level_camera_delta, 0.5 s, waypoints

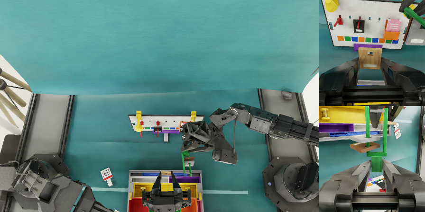R 71 806 223, -57 76 -30, -81 -59 4, 15. L 5 867 155, 2 22 98, 100 -7 0, 29. Camera 1031, -2 91 42, 100 2 0

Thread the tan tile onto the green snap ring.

R452524502502500501485 L518489446502499498489
